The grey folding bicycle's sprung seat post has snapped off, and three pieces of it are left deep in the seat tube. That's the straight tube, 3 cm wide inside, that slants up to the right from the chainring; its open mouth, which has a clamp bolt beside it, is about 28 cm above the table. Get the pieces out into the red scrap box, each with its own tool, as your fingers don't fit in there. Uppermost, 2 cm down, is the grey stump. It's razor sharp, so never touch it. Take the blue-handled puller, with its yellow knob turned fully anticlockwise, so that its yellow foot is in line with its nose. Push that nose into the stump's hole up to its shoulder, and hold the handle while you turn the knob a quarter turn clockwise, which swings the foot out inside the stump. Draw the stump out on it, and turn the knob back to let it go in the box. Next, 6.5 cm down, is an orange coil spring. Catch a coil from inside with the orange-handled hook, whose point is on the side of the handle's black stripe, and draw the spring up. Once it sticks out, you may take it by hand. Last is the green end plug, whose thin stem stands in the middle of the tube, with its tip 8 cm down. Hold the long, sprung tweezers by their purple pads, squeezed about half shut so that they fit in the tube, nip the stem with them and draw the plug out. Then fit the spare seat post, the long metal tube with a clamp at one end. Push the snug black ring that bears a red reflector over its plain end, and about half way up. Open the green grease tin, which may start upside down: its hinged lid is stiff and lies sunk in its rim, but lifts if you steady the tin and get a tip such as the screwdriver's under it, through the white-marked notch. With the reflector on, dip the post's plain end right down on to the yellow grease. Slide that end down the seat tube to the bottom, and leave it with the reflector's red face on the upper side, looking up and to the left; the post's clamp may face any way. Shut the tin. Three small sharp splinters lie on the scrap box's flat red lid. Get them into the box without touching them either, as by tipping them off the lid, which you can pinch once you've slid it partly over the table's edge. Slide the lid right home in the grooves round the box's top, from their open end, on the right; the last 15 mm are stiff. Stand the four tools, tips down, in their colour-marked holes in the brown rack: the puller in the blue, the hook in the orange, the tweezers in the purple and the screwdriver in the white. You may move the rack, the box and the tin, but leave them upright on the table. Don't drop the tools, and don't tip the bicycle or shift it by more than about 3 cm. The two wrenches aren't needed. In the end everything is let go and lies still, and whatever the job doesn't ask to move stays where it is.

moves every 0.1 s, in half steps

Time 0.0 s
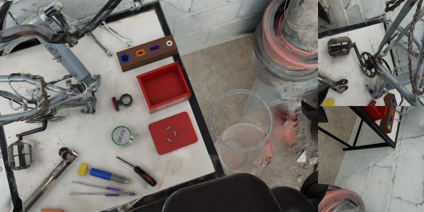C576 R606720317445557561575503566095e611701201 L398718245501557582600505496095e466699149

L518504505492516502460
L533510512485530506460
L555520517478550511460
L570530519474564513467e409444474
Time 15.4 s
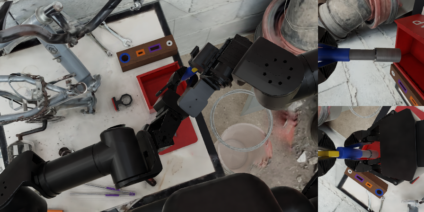C576 R525697325486593533421469554010e613617299 L521709325537535586418468548024e424685238

R490588501 L491592500
R491570500 L492572498
R493536501505484498491 L494538499
R498514499511468497491 L499516497
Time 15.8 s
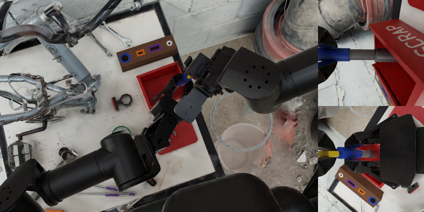C576 R523711326485593533417470546010e609622303 L519723326538536586418471548024e424689233

R502500501519450499491
R502500501523436499491e558490466
R503500499525430500491e562496464 L504502498
R503502499523430499491 L504502498
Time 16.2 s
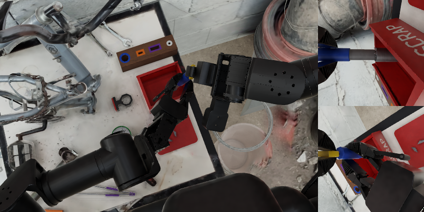C576 R523711326468587538406466499010e619620297 L519723326537536586418470548024e424689233

R503500499524430498491 L503502499
R503500499526430499491
R502500501525430500491
R502500501525432500491
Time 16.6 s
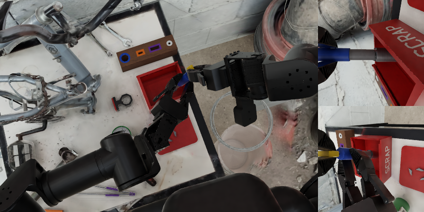C576 R523711325452581534417470452010e626618292 L519723325538536585418471549024e424689233

R502498501523434499491
R502498501523436499491
R500498500517452498491
R500498500512468500491
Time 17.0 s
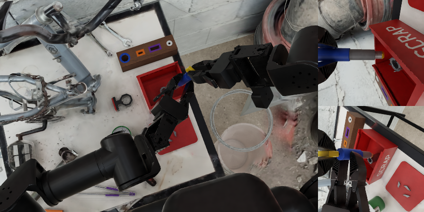C576 R523711325439576522446481418010e627617290 L519723325538536585418471549024e424689233

R500500500505484498491e503504499
hold
hold
hold
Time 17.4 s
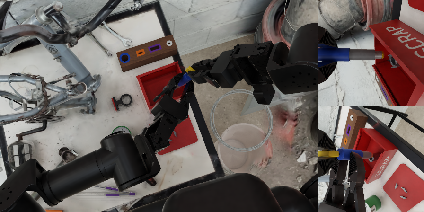C576 R523711325438576520452483414010e627618290 L520723325538536585418471549024e424689233

hold
hold
L500500500502500501529
L500500500502500501529
L500500500500500500524
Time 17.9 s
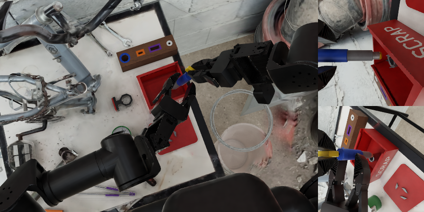C576 R523711326438576520452483414010e627618290 L519724325538536585418470549045e424689233

L502496501501500498510
L502494501
L502496501
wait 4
L490488474
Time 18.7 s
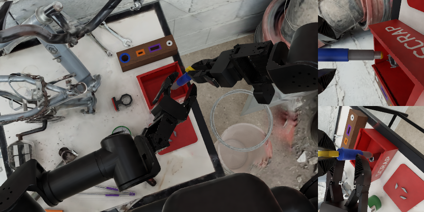C576 R523711325438576520452483414010e627617290 L519723325538536585418471549051e424689233

L477478448
R509472500 L463478426495496497491
R521444500 L457480421491492495491
R521420516499510506491 L434500417475478484493
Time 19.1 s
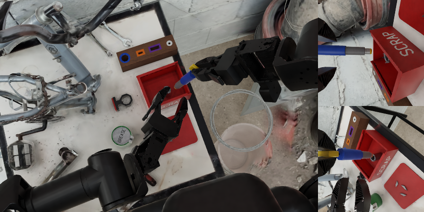C576 R526704325439577519451482415010e631618286 L510719311534539585414477545044e415685222

R519416527493522508491 L411518418461462471500
R523418516498536520491 L399526418455454465500
R528420500506544531491 L399528415455454465500
R504456465503534543491 L396528416454454467500
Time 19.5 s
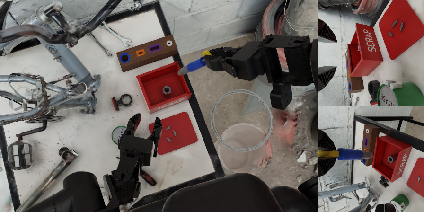C576 R531690327434566535434472430010e644630274 L490725294520559578402510517043e406678203

R475478458505524549491 L396530416454452467500e466432402
R447508463502510545491 L395528418454452467500e470416407
R427522475502500538491 L397530414451454468500
R428536485501492523491 L394528415453454469500
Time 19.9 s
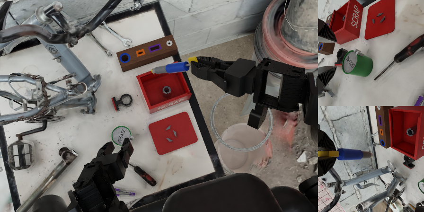C576 R520689323420543542440455433010e646645271 L470731277514580559409533477043e400659186

R435542489500488512491 L393526417455452470500
R403554496502474504491e369390647 L391528416455452470500
R383562508505466496491 L390528417455452470500
R384550535510464483491 L385528419454452472500
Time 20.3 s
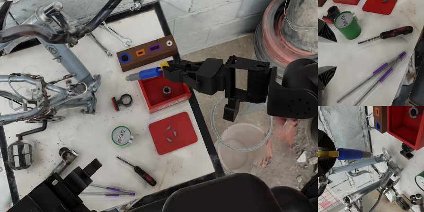C576 R501699324414542528454457422010e622622295 L450736259519592535433538437043e401636176

R389540550514462471491 L387528420454452472500
R408518570518460460491 L386528422453452469500
R423508579522462453491 L387528420453452469500e501478510
R441488596527466449491 L384530416453452469500e494496519
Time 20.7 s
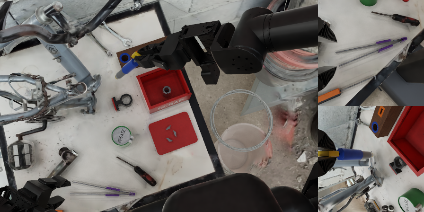C576 R484705335425566509469478408010e591611303 L429741243534593512467524409043e402629174

R452482597527468444491 L386532413453452469500
R467476587526476455491 L404530425459458475500
R476476571522482464491e408500487 L418526438466464479500
R491508541511492481491e462526506 L462528465480480486500
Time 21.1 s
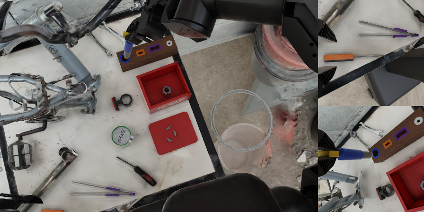C576 R479703350447584510482500402010e567605301 L412746229549587499495502400043e400635177

R484528516 L493536484493492496500
R496530500 L511522497
R499510502 L505508496
R499496506
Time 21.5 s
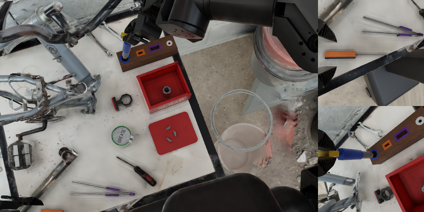C576 R478707350448585509482499402010e565609302 L412749228550587499497500400043e400639177

R500496504
R500498504
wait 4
R497516501 L510516499
R495534502 L520530497
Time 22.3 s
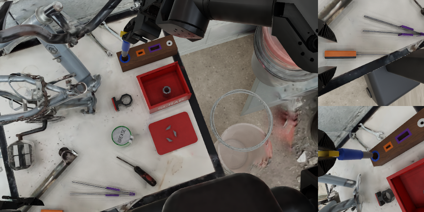C576 R477708351447584510482500402010e565610303 L413752228549587499497500400043e400639178

R494546499 L527536497
R493544501e501544519 L523536499
R490532501498500496491e496542516 L519528499
R487522499496502495491 L514520499
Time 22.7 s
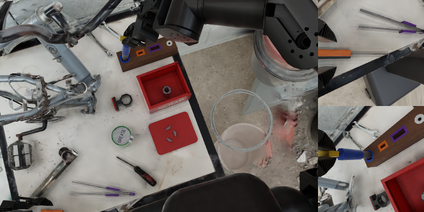C576 R476716352449585510482500402010e563617305 L417758227550587498497500400043e400643178

R482516499497500489491 L506508501498500499463
R483518502497500485491 L503504502498500499463
R488512500498500492491e473522499 L502500504500500500471
R496504502e500516504 L500500504502498501489
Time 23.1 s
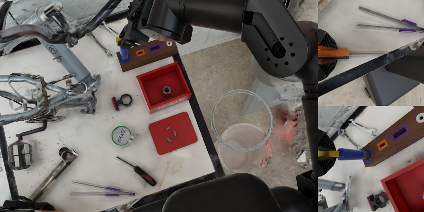C576 R473718352455589508482500402010e556620304 L418759227550587498497499400018e399644178

L500500504503498499489
L500500500500500500489
hold
hold
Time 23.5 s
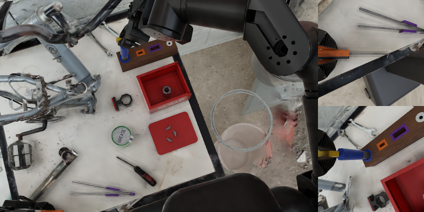C576 R473718352455589508482500402010e556621305 L418759227550587498497499400018e400643178

hold
hold
R490508501499500490491 L500470500
R480516503497498480491 L500440500
R483520502499498486491 L506408510507516511490
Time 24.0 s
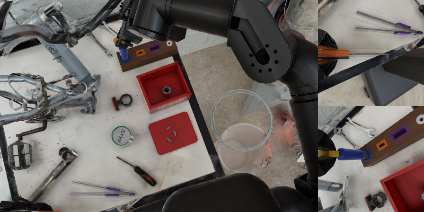C576 R471719352461592507484501401010e550624303 L418753227550587498498499400018e400639177

R494522503 L519390520515532522490
R502514501 L534376533521546532490
R500504500 L540374539522554538490
Re508516507 L548372545520560539490e547396490
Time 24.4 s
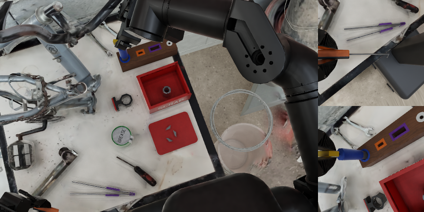C576 R471722352463592507483500401010e549628304 L424727233526596497463507407018e407614174

Re509518508 L547374547517560539490e543416492
L551378552513564537490
L551382556513566537490
L551390561513564535490
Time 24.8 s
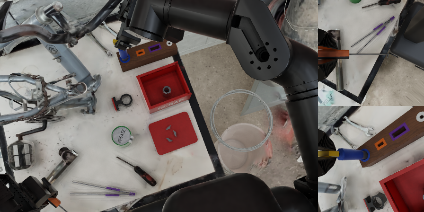C576 R471722352462592507482500402010e550630304 L433703243499600500426499433018e412603174

L549398560512560532490
L547414554509554526490
Re508518507 L545424551508550523490
Re508520507 L547426559507554525490
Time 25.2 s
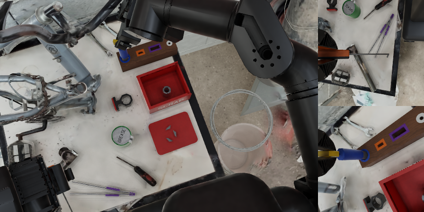C576 R471722352463592507483500401010e551631305 L442686253482598509407486465018e413599184

L552418566508560527490
L560416577509564528490
L565418585512568527490
L570424592517570526490e538464574
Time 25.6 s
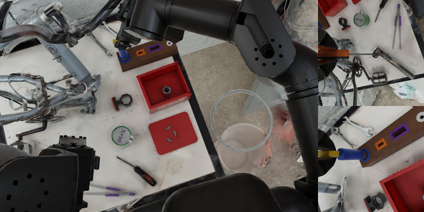C576 R471722352462592507483500402010e551632305 L452672266472593524404471502018e421586197

L572428596520570521490e527482570
L577442603524568514490
Re507516504 L579450609530566512490
Re507516504 L581472608536560506490
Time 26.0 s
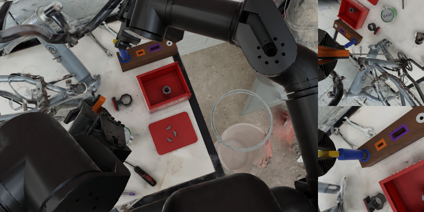C576 R471722352463593507483500401010e551633305 L466660287480582553420455539018e425585210

L581486608539554499490
L563506584533538494490
L544514560527524492490
L510528526514512496490
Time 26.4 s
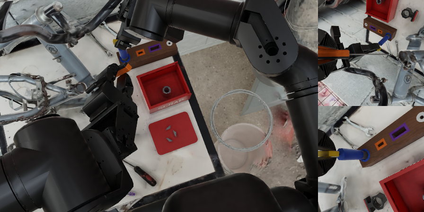C576 R471722352462592507483500402010e552634306 L479659307500564576432444547018e418594218

L486536504
L485524498
L494510499
hold
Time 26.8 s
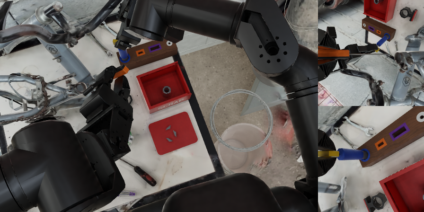C576 R470722352462592507483500402010e552634306 L477663307501564577432444548018e415597219

hold
hold
R500500500500500500523 L488512498498502499490
R500500500500500500523 L473526494
R501500498500500500520 L462542494
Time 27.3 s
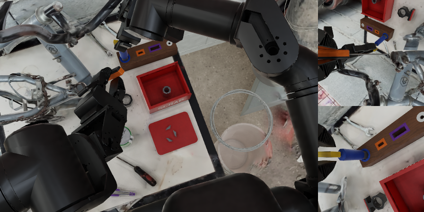C576 R471722352462592507482500402027e553634306 L473666307502564577433444548018e412601217

R503500499500500500509 L459552495
R526484494 L456558496
R547468490 L456560496
R570450489497502501500 L465550496
